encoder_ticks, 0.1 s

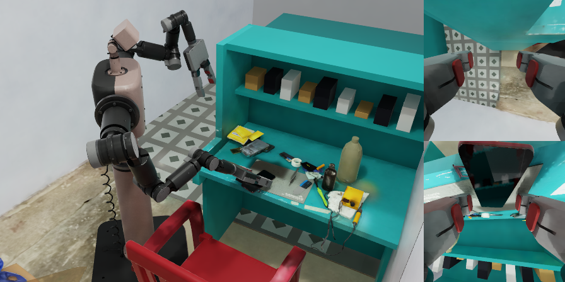R joints -80 108 -127 80 -9 -49 0, 606 -57 23, 61 48 -63, -61 79 1, 106. L joints -154 -67 123 -119 -64 138 -27, 419 432 268, 27 2 -96, -62 -76 -19, 106. Camera 173 -1554 1294, 11 82 -56, 99 -14 0
1142,3277,600,2964,1946,1487,2052,106,294,1285,3445,689,1319,3614,1746,106

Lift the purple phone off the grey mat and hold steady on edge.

1142,3279,601,2965,1945,1486,2047,69,293,1288,3447,689,1317,3611,1745,66
